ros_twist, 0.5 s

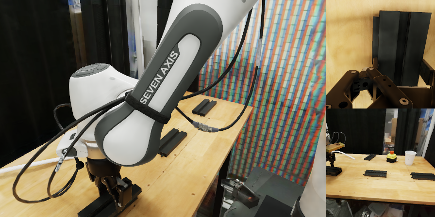R 415 247 37, 0 0 -100, -100 -1 0, 64. Camera 66 455 508, 57 -67 -47, -76 -65 0

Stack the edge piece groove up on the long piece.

twist: {linear: {x: 0.000, y: -0.001, z: 0.000}, angular: {x: 0.00, y: 0.00, z: 0.00}}
gripper: {position: 0.044}
